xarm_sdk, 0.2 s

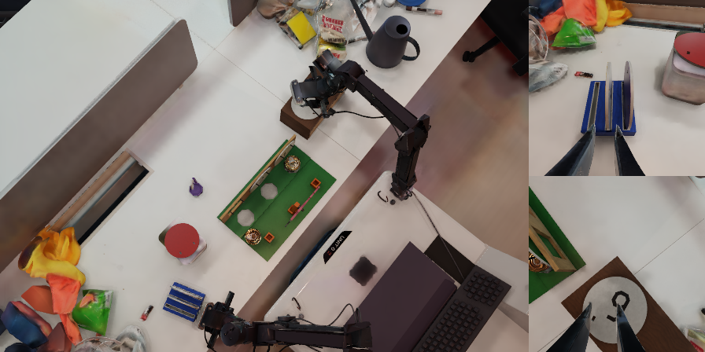R 426 -274 189, 34 34 -87, 80 -59 9, 25. L 241 438 104, 81 30 -50, 33 -94 -4, 19. Camera 152 249 1498, 16 -18 -97, -76 -65 0
right.set_servo_cartesian([426.2, -273.8, 188.6, 174.3, -28.6, 56.6])
right.set_gripper_position(240)
left.set_servo_cartesian([240.7, 437.9, 103.6, -176.0, -60.1, 15.6])
left.set_gripper_position(188)

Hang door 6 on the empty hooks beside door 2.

right.set_servo_cartesian([440.6, -297.9, 175.7, 179.3, -25.8, 46.0])
right.set_gripper_position(246)
left.set_servo_cartesian([240.8, 437.7, 103.4, -176.1, -60.0, 15.7])
left.set_gripper_position(191)
